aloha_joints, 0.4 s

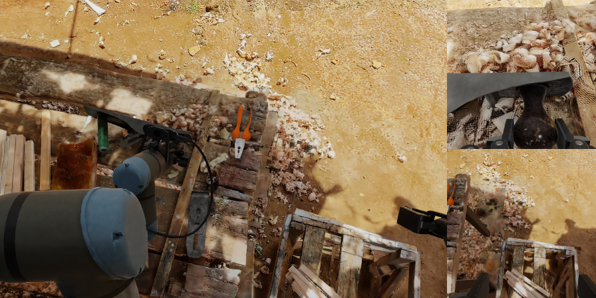R joints -72 -54 -110 -79 84 15, 368 -323 425, 48 2 -88, 1 -100 -2, 88. L joints -76 -114 -136 17 79 15, 577 223 31, 64 -6 -77, -9 -100 0, 43. Camera 112 -22 1073, 43 9 -90, 20 -98 0
[-1.325, -1.998, -2.366, 0.295, 1.374, 0.265, 0.49, -1.263, -0.939, -1.920, -1.384, 1.468, 0.270, 1.00]

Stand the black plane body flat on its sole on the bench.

[-1.332, -1.971, -2.340, 0.201, 1.386, 0.266, 0.37, -1.263, -0.939, -1.920, -1.384, 1.468, 0.270, 1.00]
